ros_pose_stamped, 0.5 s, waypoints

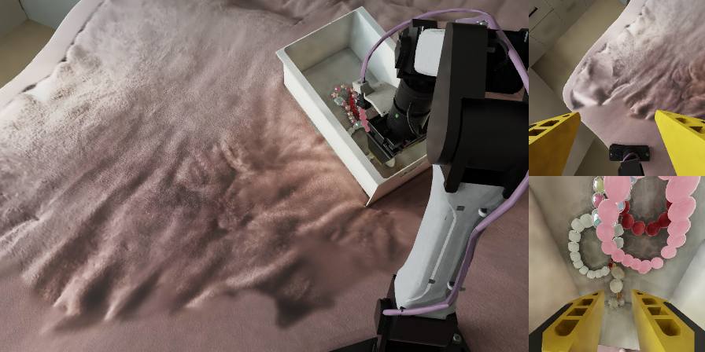R 320 -371 38, 10 -4 -99, 26 -96 7, 34. L 273 275 321, 49 2 -87, 0 -100 -2, 94. Camera -130 5 706, 56 -18 -81, -29 -96 1
right_pose: {position: {x: 0.3199, y: -0.3710, z: 0.0381}, orientation: {x: 0.989, y: 0.135, z: 0.049, w: 0.027}}
right_gripper: {position: 0.0335}
left_pose: {position: {x: 0.2731, y: 0.2749, z: 0.3210}, orientation: {x: -0.968, y: 0.000, z: -0.252, w: 0.008}}
left_gripper: {position: 0.0944}

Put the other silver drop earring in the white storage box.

right_pose: {position: {x: 0.3051, y: -0.3654, z: 0.0625}, orientation: {x: 0.990, y: 0.135, z: 0.035, w: 0.019}}
right_gripper: {position: 0.0338}
left_pose: {position: {x: 0.2730, y: 0.2748, z: 0.3211}, orientation: {x: -0.968, y: 0.000, z: -0.252, w: 0.008}}
